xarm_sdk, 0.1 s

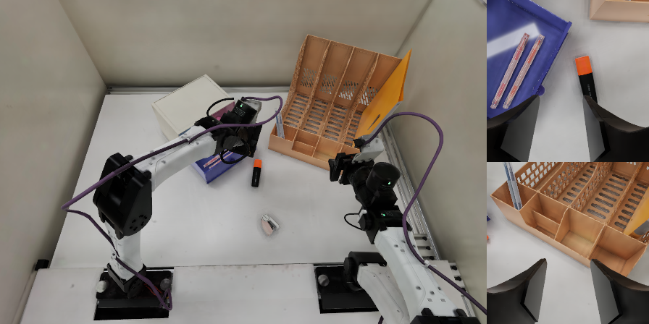R 306 -291 169, 96 13 -26, 13 -99 -1, 50. L 381 -8 133, 56 -28 -78, -39 -92 5, 51. Camera -109 11 856, 52 -2 -86, -2 -100 1
right.set_servo_cartesian([306.1, -291.0, 168.7, -177.3, -75.1, 4.9])
right.set_gripper_position(459)
left.set_servo_cartesian([381.1, -7.8, 133.2, 176.1, -38.8, -20.6])
left.set_gripper_position(471)

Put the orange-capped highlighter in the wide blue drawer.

right.set_servo_cartesian([306.2, -291.0, 168.7, -177.4, -75.1, 5.0])
right.set_gripper_position(462)
left.set_servo_cartesian([356.5, -43.3, 92.6, 178.1, -35.9, -4.6])
left.set_gripper_position(528)
